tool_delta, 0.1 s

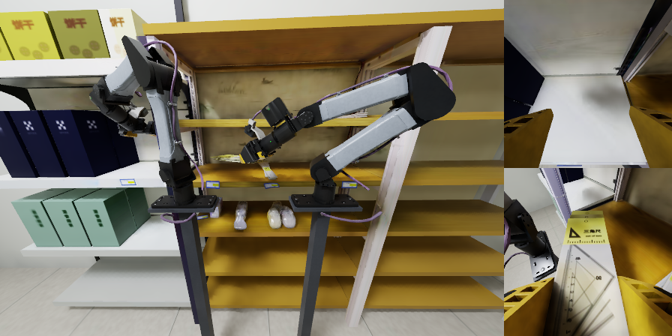R -14 136 547, -73 58 37, 50 8 86, 74. L -505 55 724, 1 56 83, 100 -1 0, 93. Camera 264, -1 31 95, 100 2 0

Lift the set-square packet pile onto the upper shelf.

R516492495504508501459 L500500500500500500501
